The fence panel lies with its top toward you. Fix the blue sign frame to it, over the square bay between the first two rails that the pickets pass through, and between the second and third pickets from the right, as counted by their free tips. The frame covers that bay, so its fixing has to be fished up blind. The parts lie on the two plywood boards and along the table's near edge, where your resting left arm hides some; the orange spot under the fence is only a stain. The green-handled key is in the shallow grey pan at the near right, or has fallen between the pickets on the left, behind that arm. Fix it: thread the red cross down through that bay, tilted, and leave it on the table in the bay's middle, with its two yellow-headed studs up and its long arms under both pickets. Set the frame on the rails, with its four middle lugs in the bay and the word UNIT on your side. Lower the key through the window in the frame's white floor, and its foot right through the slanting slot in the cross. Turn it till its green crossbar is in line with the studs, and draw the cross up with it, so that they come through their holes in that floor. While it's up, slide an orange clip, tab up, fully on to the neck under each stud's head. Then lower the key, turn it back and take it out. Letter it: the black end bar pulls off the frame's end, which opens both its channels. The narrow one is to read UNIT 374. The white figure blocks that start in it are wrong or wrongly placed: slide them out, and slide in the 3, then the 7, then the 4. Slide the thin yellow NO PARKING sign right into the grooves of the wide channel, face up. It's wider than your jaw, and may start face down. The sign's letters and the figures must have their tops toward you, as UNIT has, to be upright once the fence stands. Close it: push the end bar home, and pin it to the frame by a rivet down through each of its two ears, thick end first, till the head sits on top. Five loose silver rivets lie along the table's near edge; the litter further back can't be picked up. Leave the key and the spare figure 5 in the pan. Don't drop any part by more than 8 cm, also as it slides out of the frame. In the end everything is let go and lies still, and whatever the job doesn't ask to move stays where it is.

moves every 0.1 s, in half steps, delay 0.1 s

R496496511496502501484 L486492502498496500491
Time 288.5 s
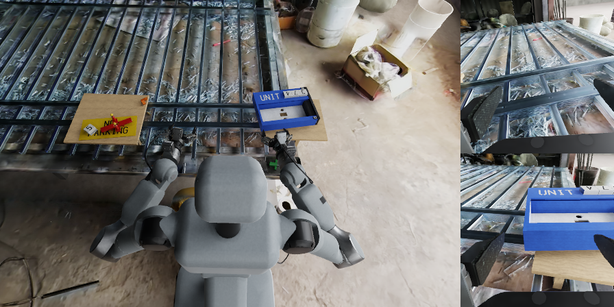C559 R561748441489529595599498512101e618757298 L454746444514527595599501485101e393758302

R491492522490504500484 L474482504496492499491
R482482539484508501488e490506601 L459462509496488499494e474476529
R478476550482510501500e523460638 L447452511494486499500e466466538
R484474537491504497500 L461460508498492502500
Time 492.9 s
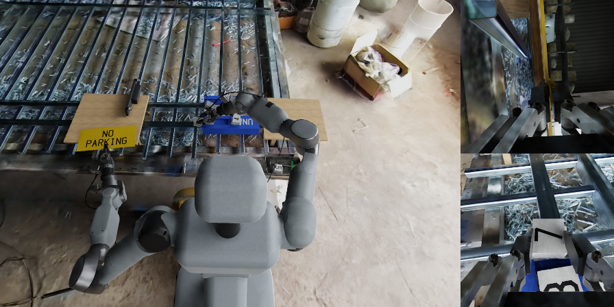C559 R465764464424564511515501599038e579696387 L350775431471500596500400500003e389746274

R499500506
R499500506
R500500502500498500490
R504500501500496500490
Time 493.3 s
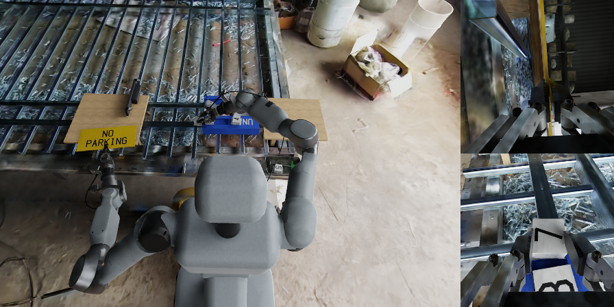C559 R466764465424564511515501599038e579696387 L350775431471499596500400499003e389747274

R506502501500496500490
R506502501502496500490
R506502499502488500490
R506500497500482500490
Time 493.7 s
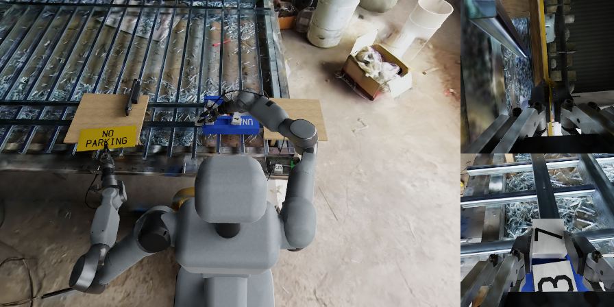C559 R467764464423564508511501599038e577696388 L351775431471499596500400499003e389747274

R506502501500484500490e467518508
R508502501500484500490e464520506
R502500502500490500490
R499500504
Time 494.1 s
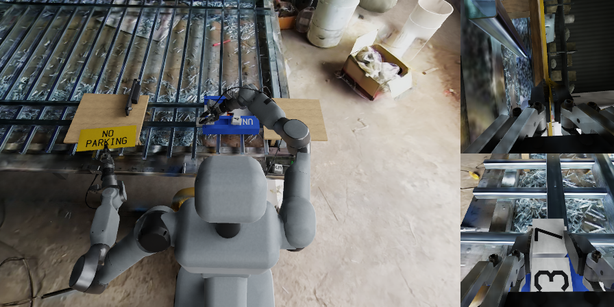C559 R468764463423564498498501600038e572698389 L351775431471499596500400499003e389747274

hold
hold
hold
R516500501
R535500502
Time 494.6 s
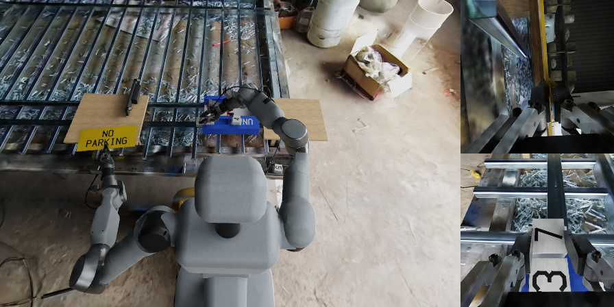C559 R468764463423564498498501600038e571698389 L351775431471499596500400499003e389747274

R543500503
R537500502
R528500499
R516500499
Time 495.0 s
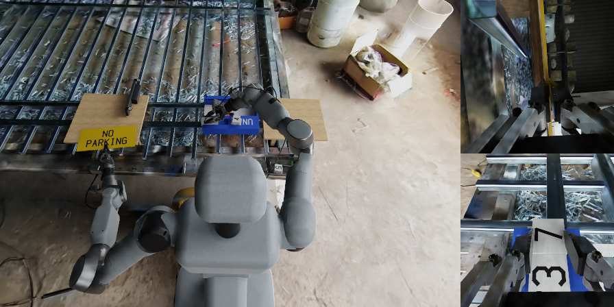C559 R475764463423564498498501600038e575698388 L351775431471499596500400499003e389747274

R512500500
R514500500
R518500501
R518500501e515508495
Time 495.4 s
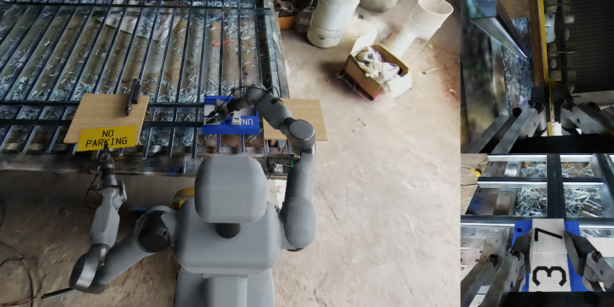C559 R478764463423564498498501600038e577698388 L351775431471499596500400499003e389747274

R516500499e515510495
R512498500
R508500501498502500514
R504500499500502500512
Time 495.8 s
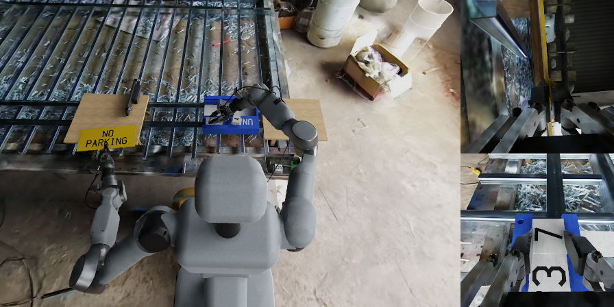C559 R481764463423564498498500600038e579699387 L351775431471499596500400499003e389747274

R502500500500500500510
hold
hold
hold
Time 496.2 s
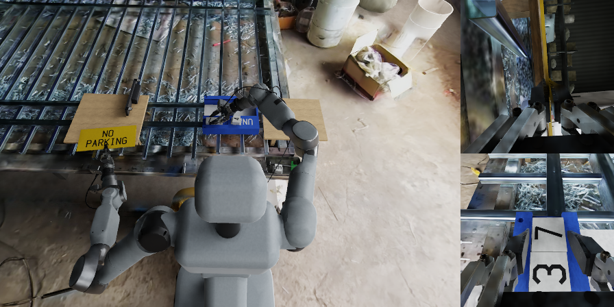C559 R481764463423564498498501600048e580699387 L351775431471499596500400499003e389746274

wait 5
R500490500 L500490500
R500480500500502500500 L500480500
R502464500500506502500 L500460500500500502497
R504454501500506502500 L498444502501500504497
